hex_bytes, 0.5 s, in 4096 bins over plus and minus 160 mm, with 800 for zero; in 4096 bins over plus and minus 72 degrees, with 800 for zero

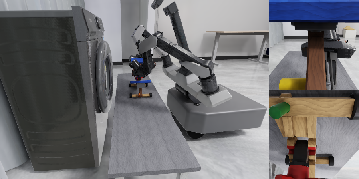R 56 355 1203, 4 57 -82, 100 3 7, 0. L 34 321 1134, -6 29 96, 100 -1 7, 19. Camera 770, 0 37 93, 100 1 0

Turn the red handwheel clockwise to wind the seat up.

87D5767878037FD802FFF8008008008047FC7F9FFF
